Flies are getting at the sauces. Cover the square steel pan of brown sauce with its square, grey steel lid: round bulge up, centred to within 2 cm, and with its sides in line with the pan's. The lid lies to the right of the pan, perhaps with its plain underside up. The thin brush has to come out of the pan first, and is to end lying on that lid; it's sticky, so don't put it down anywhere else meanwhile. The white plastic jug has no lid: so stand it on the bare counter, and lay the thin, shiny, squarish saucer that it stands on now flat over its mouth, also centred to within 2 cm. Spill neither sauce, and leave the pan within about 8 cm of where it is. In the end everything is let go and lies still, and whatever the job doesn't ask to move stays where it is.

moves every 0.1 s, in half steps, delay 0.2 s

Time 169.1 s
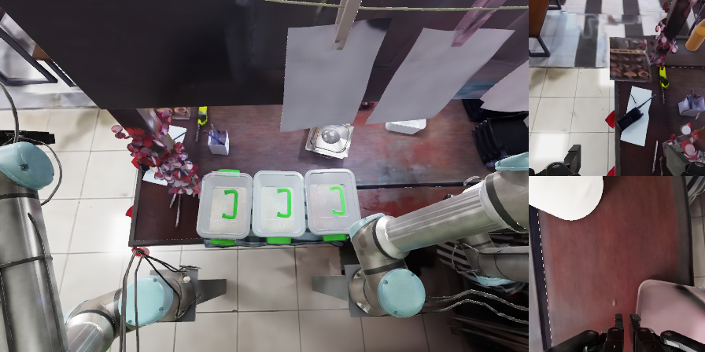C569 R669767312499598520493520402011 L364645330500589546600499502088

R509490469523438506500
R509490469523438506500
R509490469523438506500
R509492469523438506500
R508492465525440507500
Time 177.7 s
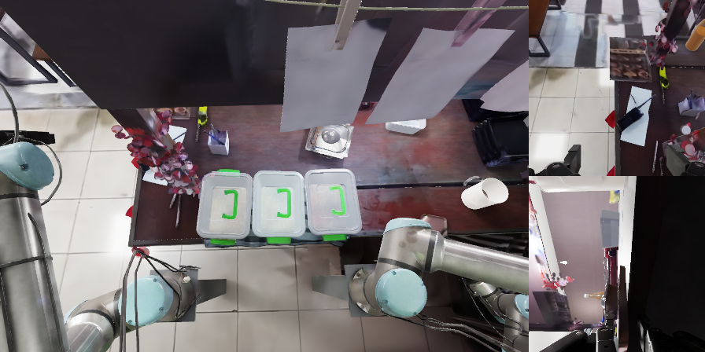C569 R673773288446500584500600500028 L364645330500589546600499502088

R500500500500500500485
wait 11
R500474500
R502448500
R510408501502500502498
R516376502
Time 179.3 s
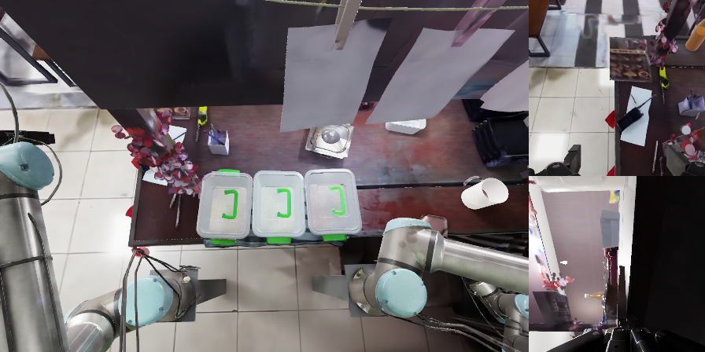C569 R673772288446500584500600500003 L364645330500589546600499502088

R535358510504504502498
R552350518502508502498
R576354530502514500498
R595362540502516500498
R589394540502516500498
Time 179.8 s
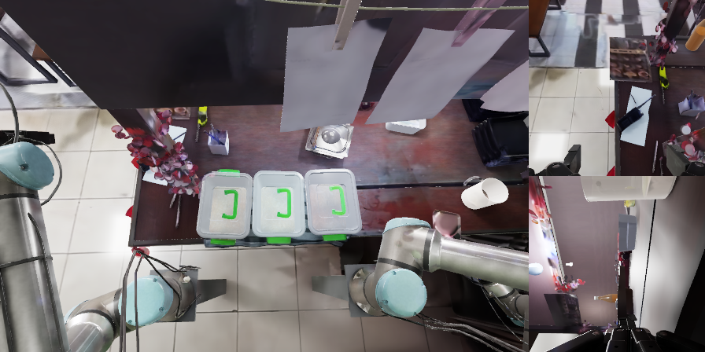C569 R676755289448498585499600501003 L364645330500589546600499502088

R576424536500512500498
R562450531500510500498
R551466529500508500498
R547474525500508500498
R545478525500506500498
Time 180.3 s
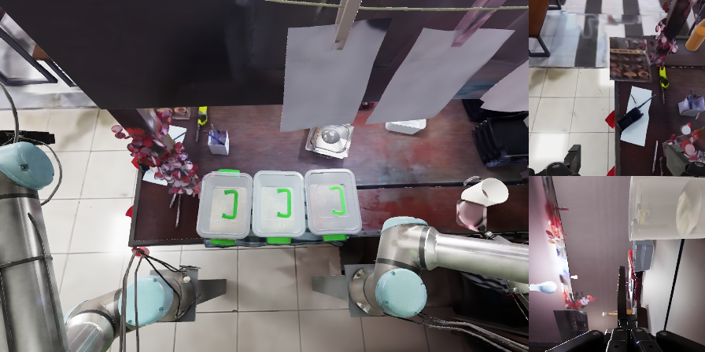C569 R689740294454497589498600502003 L364645330500589546600499502088

R543480523500506498498
R532484519
R532490521500504498498
R535494522500504500498
R537496524500506500498
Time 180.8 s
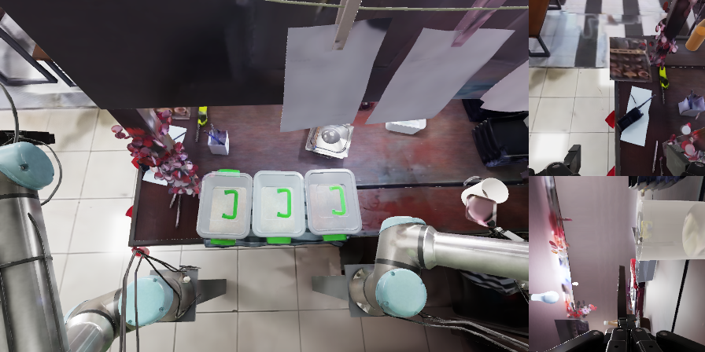C569 R695738297457497590498600502003 L364645330500589546600499502088

R541500526
R541502528
R541502528500506500498
R541504528
R533502523
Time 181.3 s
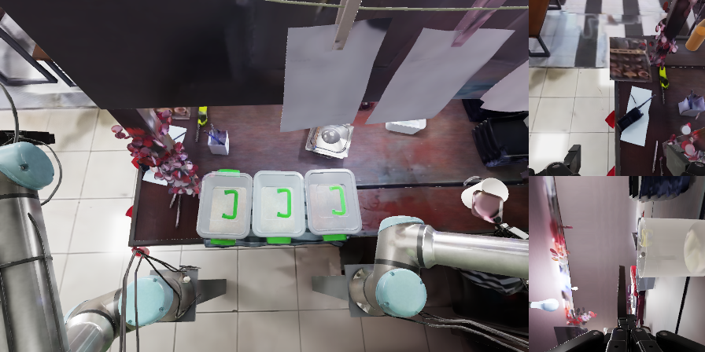C569 R701737301459498591499600502003 L364645330500589546600499502088

R533504523
R533504523500504500498
R535506524
R535506524500506500498
R533506523
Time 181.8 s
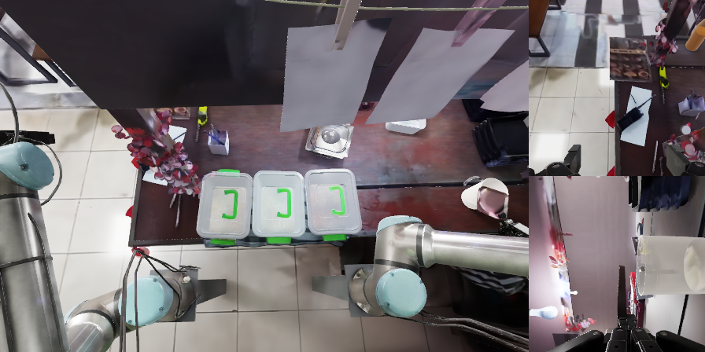C569 R707737304462498592499600502003 L364645330500589546600499502088

R530506521
R528506519
R524506519
R522506518500502500498
R520504516
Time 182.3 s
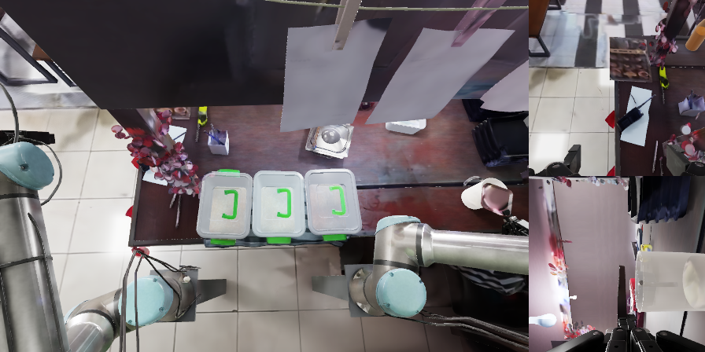C569 R711738307464498593499600502003 L364645330500589546600499502088

R515504512
R513504511
R513504511500502500498
R511504511
R511502511
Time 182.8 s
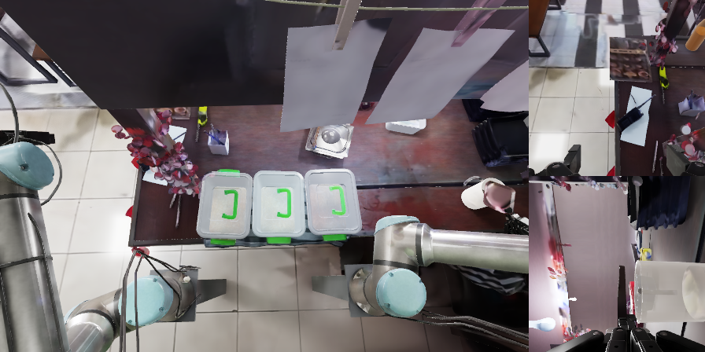C569 R714738309464498593499600502003 L364645330500589546600499502088

R511502509
R511502509
R509502509500502500498
R509502507
R507504507
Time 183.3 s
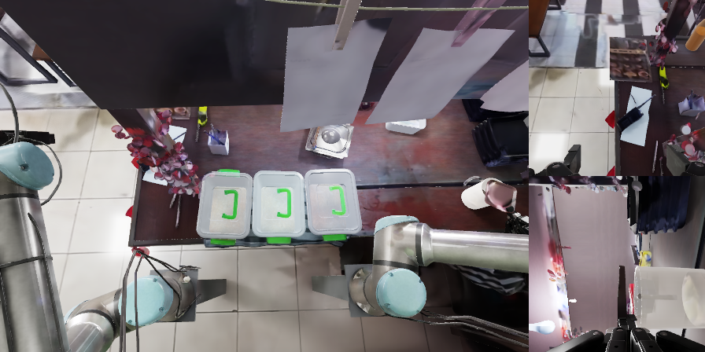C569 R716739310465498594499600502003 L364645330500589546600499502088

R507504507
R507504507
R507502507
R507502507
R507502507
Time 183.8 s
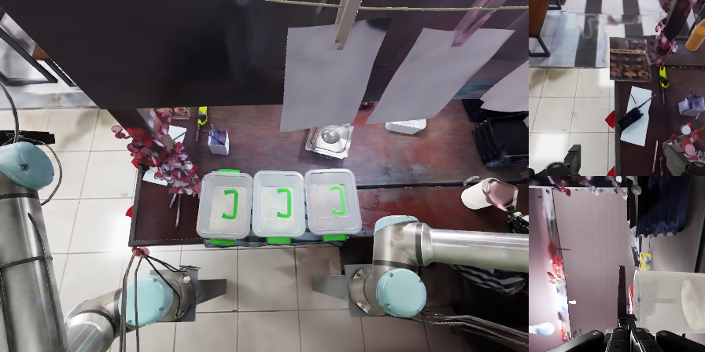C569 R717739311466498594499600502003 L364645330500589546600499502088

R507502507500502500498
R507502505
R507502505
R505502506
R505502506
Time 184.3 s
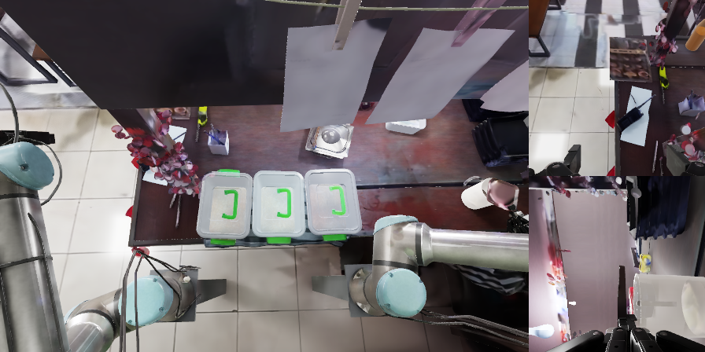C569 R718739312466498594499600502003 L364645330500589546600499502088

R502502504
R500502504
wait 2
R498504504
R497508506
R497508508
R495510509
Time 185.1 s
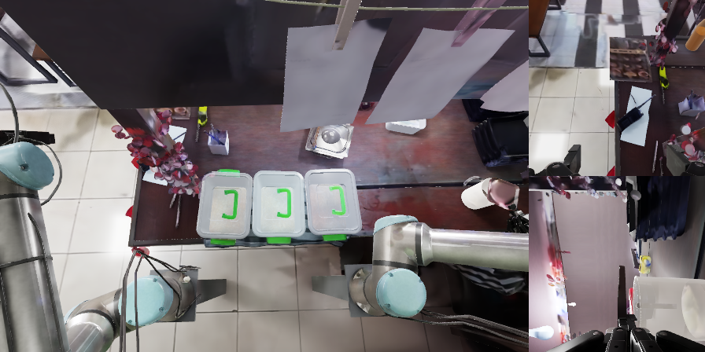C569 R718739312467498594499600502003 L364645330500589546600499502088

R495510509
R495508509
R495508507
R497506506
R497506506
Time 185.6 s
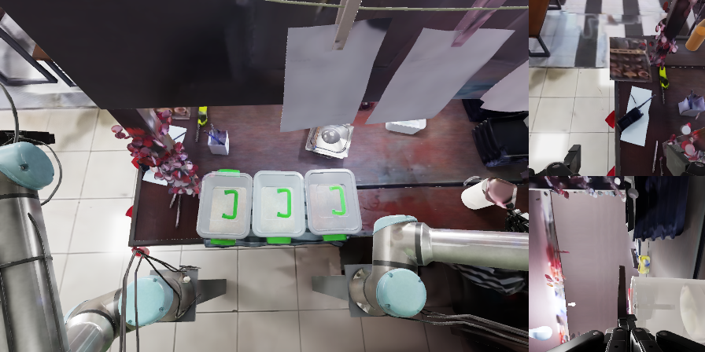C569 R718741314466498594499600502003 L364645330500589546600499502088

R497506506
R496506504
R496506504
R496506502
R498506502
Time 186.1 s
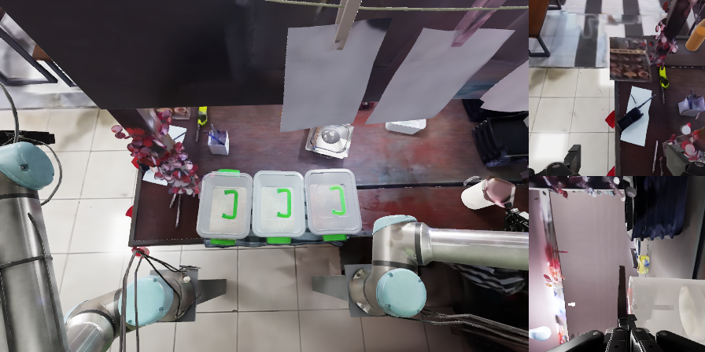C569 R718741315466498594499600502003 L364645330500589546600499502088

R498506500
R498508500
R498508500
R498508500
R498506500
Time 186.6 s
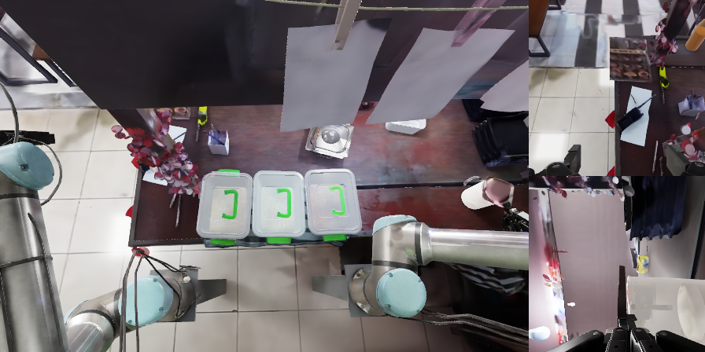C569 R717742315466498594499600502003 L364645330500589546600499502088

R500504500
R500502500500500500520
R500502500500500500520
R500500500500500500520
R500500500500500500520
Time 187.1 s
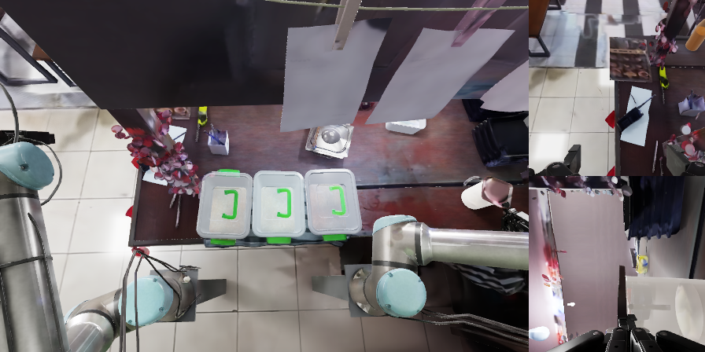C569 R717743315466498594499600502003 L364645330500589546600499502088

R500500500500500500508
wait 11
R502500496
R503500492
R505498487
R506498485
R506498483
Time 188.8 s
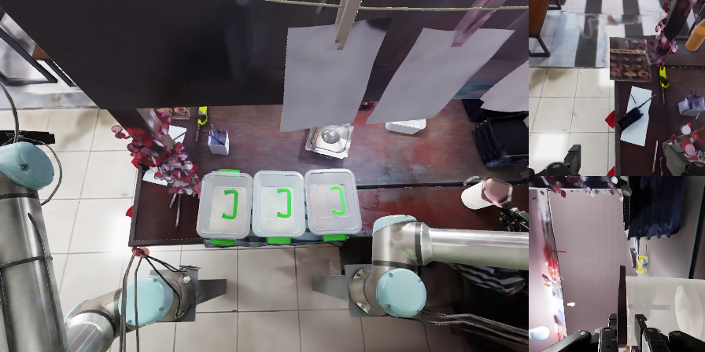C569 R717743315466498594499600502023 L364645330500589546600499502088

R504500485
R504500485
R505500487
R505500487
R503498490
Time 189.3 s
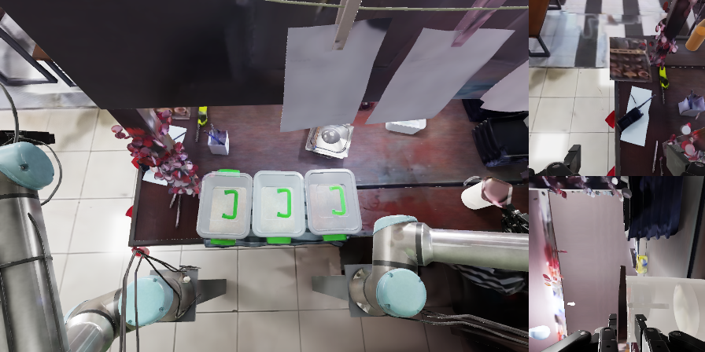C569 R718743313466498594499600502023 L364645330500589546600499502088

R503498490
R503498490
R503498490
R503500490
R503500492
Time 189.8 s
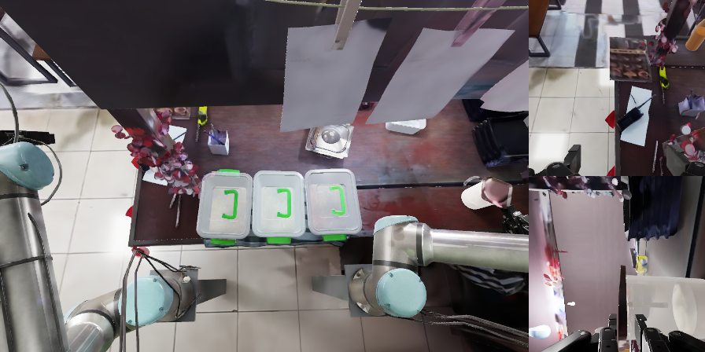C569 R718743312466498594499600502023 L364645330500589546600499502088

R503500492
R503500492
R503500490
R503500492
R503500494
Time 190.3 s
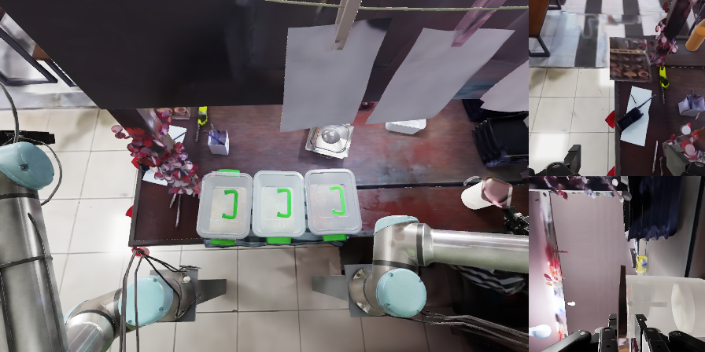C569 R719743310466498594499600502023 L364645330500589546600499502088

R502498496
R502498496
hold
hold
hold
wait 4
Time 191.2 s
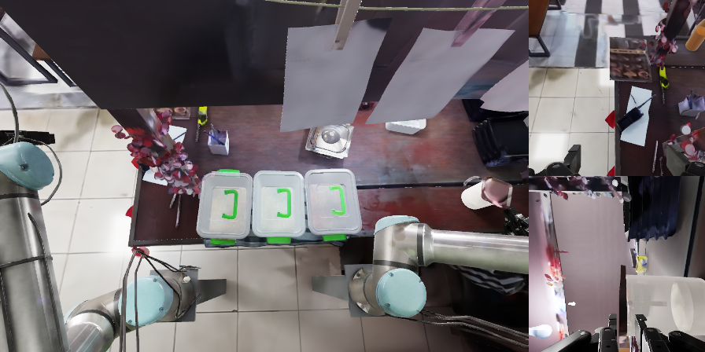C569 R719743309466498594499600502023 L364645330500589546600499502088

R500490502
R498480504
R499480506
R497482508
R495488511
R495492511
R495494511
R497496510
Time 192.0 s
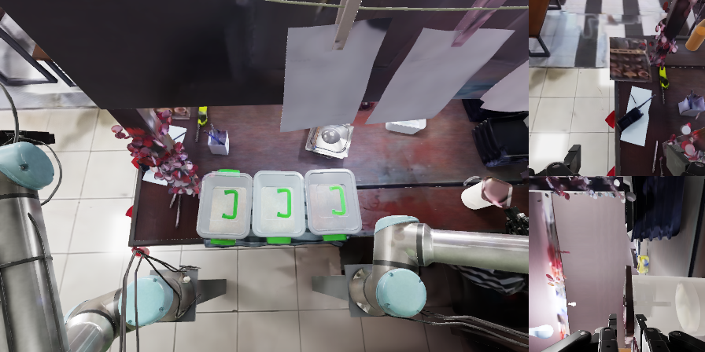C569 R719741310467498594499600502023 L364645330500589546600499502088

R497496510
R497498510
R497498510
R497498508
R497498508
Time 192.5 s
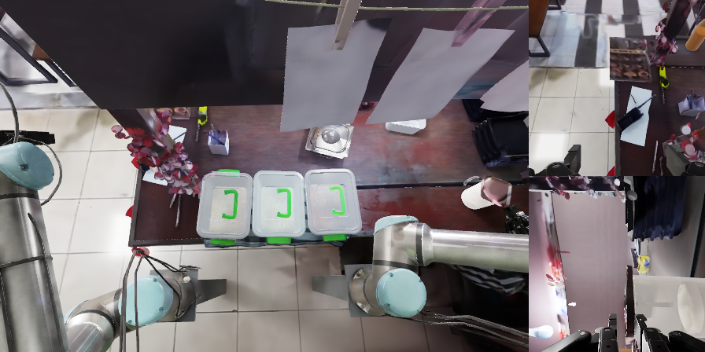C569 R718740311467498594499600502023 L364645330500589546600499502088

R497498508
R497498510
R497498510
R497498510
R497500508
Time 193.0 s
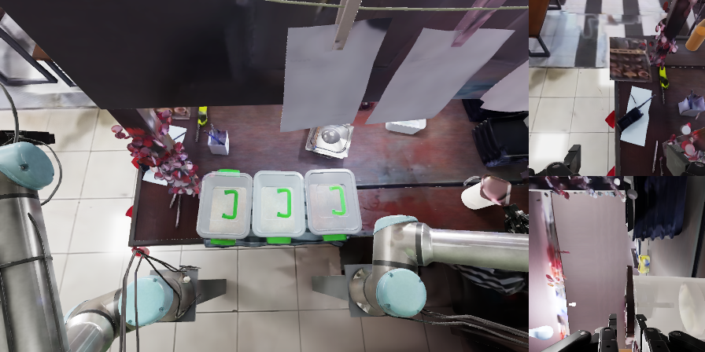C569 R718740312467498594499600502023 L364645330500589546600499502088

R497500506
R498500504
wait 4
R503496490
R508494479
R510492467498500500500
R514492462
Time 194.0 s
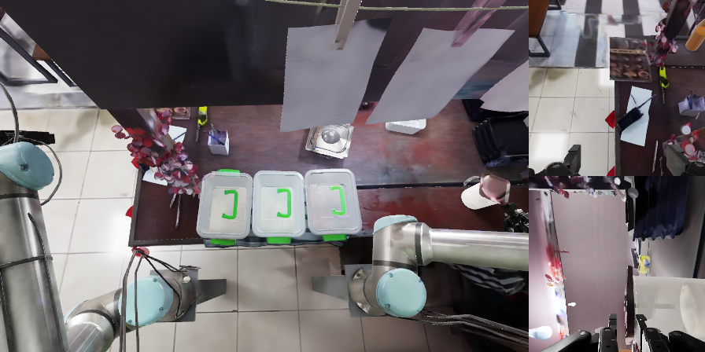C569 R718740313466498594499600502023 L364645330500589546600499502088

R517480452485500496512
R520470443473500491512
R523460437464500488523
R523452433458500487523
R521456439460502486518
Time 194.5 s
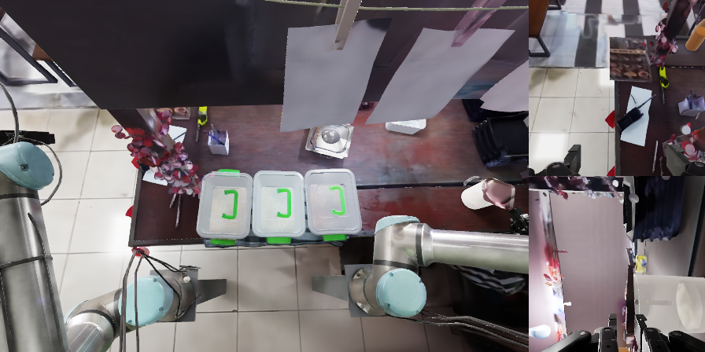C569 R720738307466503594501600497027 L364645330500589546600499502088

R518460448464502488516
R514472462475502491507
R509482475483502496505
R504492485490500497500
R503496492
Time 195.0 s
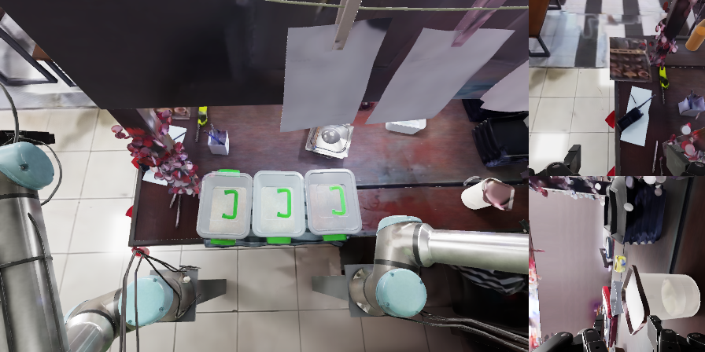C569 R723731299468524592508597478050 L364645330500589546600499502088

R501500494
R502500496
hold
hold
hold
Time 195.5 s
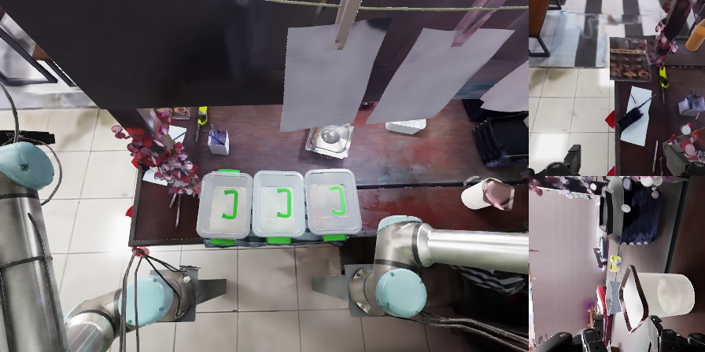C569 R723731298468526591509596475050 L364645330500589546600499502088

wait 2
R497508506506500503491
R495518513513500505491
R494528519517500506481
R492534521521500508481
R491538525521500508479
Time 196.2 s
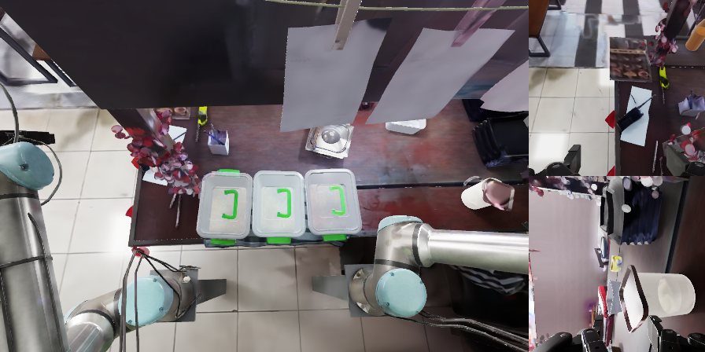C569 R723731298467524591508597477047 L364645330500589546600499502088

R491538525523500508481
R489540525523500508479
R489538525523500508481
R492530521517500506489
R492530519515500506481
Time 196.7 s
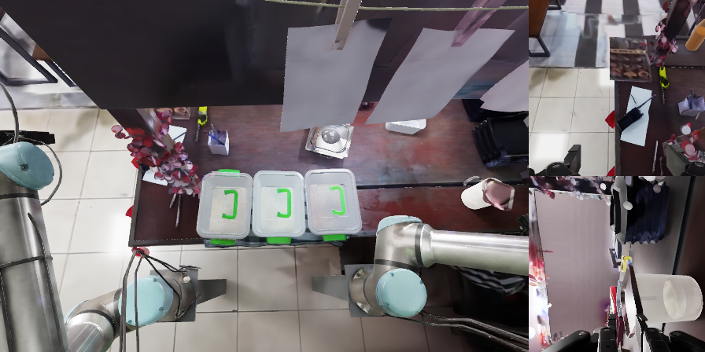C569 R722736301467513593505599488023 L364645330500589546600499502088

R492528519515500506489
R494526517513500507491
R492524519513500505488
R492522521511500505500
R492518519506500503500
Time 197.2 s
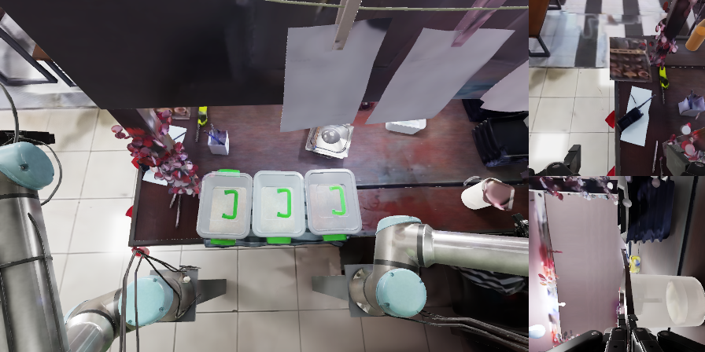C569 R721741304467503594501600497003 L364645330500589546600499502088

R492514521
R492510521
R492508517
R492506517
R492506517
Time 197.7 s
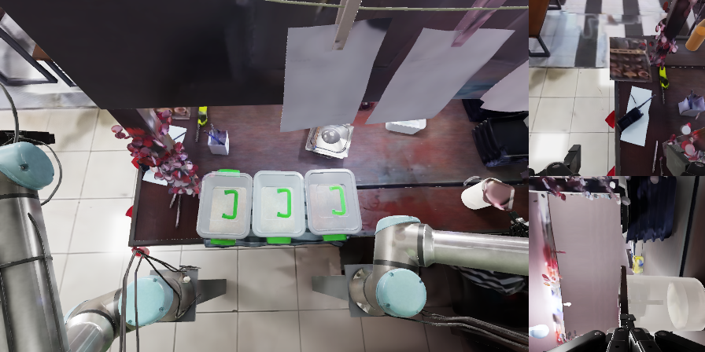C569 R720742307467501594500600499000 L364645330500589546600499502088

R492504517
R492504517
R494502515
R494502515
R493502513
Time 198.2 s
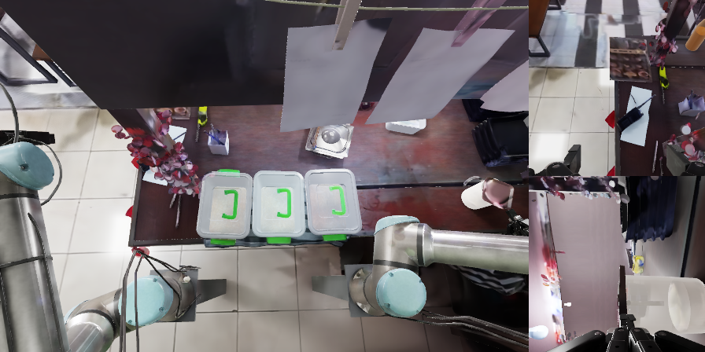C569 R719743309467500594500600500000 L364645330500589546600499502088

R493500513
R495500511
R495500511
R495500511
R495500511
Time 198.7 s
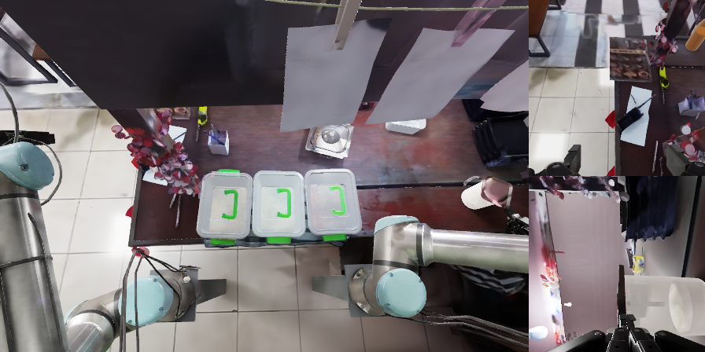C569 R719743310467500594500600500000 L364645330500589546600499502088

R495500511
R495500511
R497500508
R497500508
R495500509
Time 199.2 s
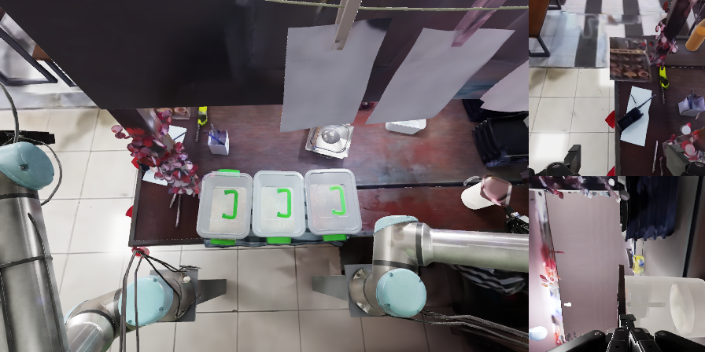C569 R718743312467500594500600500000 L364645330500589546600499502088

R495500511
R495500511
R497500508
R497500506
R498500504
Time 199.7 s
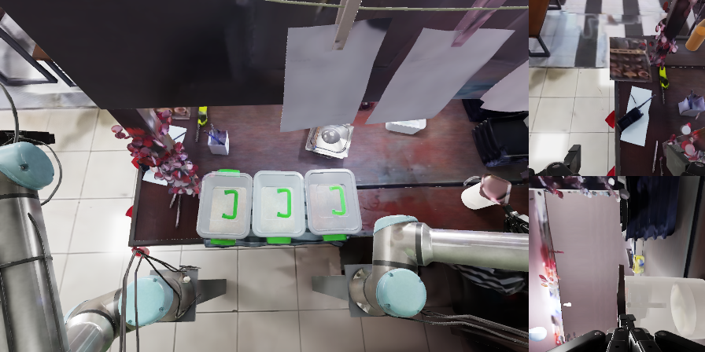C569 R718743313467500594500600500000 L364645330500589546600499502088

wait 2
R503498490
R506498479
R510498467
R512498466
R515488456492500497514
R518476448483500496512
R521458437471500491530
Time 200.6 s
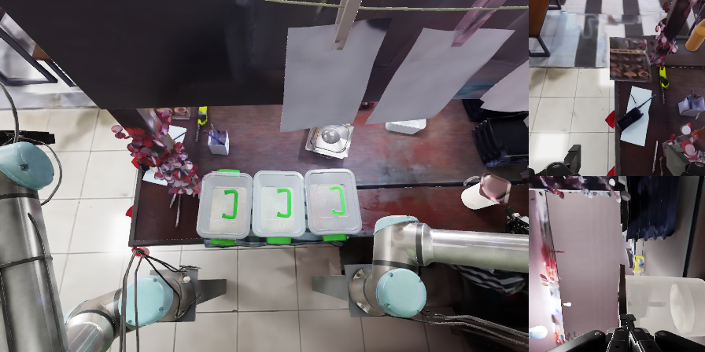C569 R719743310466501594500600499000 L364645330500589546600499502088

R524440429462500486530
R523438433460500486529
R521442437462502486528
R515458454473502491516
R511474471481502494510
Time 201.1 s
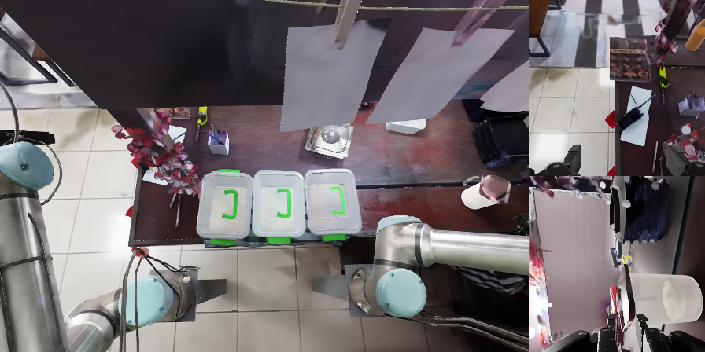C569 R722736301467518593506598483031 L364645330500589546600499502088

R506486483490500497500
R503494492
R501496494
R500498496
hold
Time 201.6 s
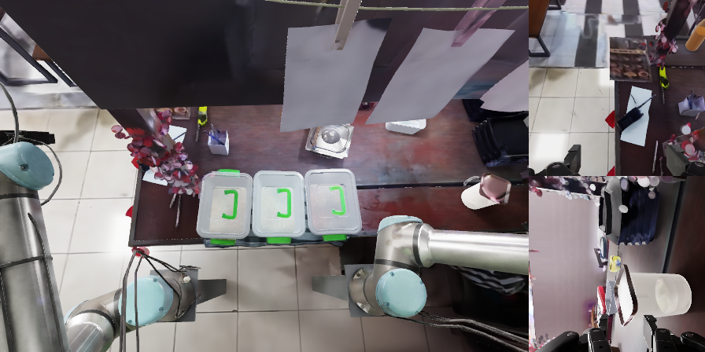C569 R723732297467526591508597476041 L364645330500589546600499502088

hold
hold
hold
hold
hold
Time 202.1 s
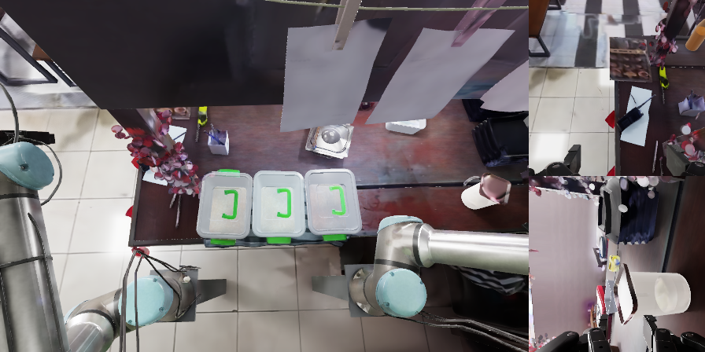C569 R723732297467526591508597475041 L364645330500589546600499502088

hold
hold
hold
hold
hold
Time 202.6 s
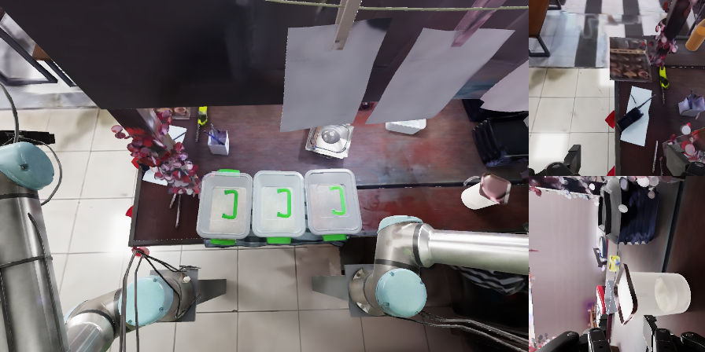C569 R723732297467526591509597475041 L364645330500589546600499502088

hold
hold
hold
hold
hold
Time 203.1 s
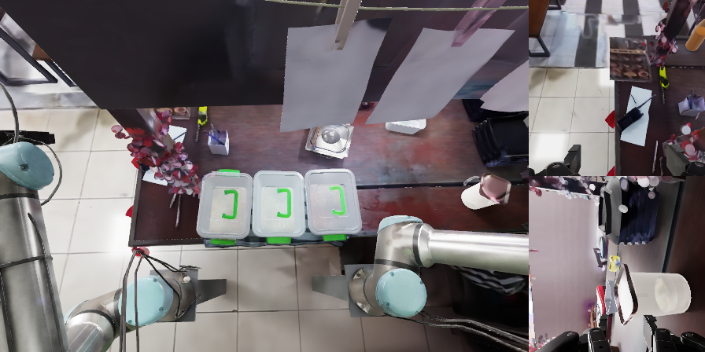C569 R724732297467526591509597475041 L364645330500589546600499502088

done
